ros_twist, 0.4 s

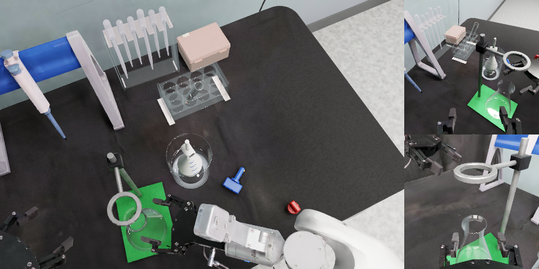R 377 49 150, 60 76 -25, 79 -62 1, 61. L 417 204 225, 44 -75 -50, -86 -50 0, 70. Camera 259 12 765, 36 -16 -92, -40 -91 0

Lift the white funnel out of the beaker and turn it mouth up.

right_twist: {linear: {x: 0.080, y: -0.208, z: 0.067}, angular: {x: -0.08, y: 0.07, z: 0.17}}
right_gripper: {position: 0.062}
left_twist: {linear: {x: 0.000, y: 0.000, z: 0.000}, angular: {x: 0.00, y: 0.00, z: 0.00}}
left_gripper: {position: 0.070}
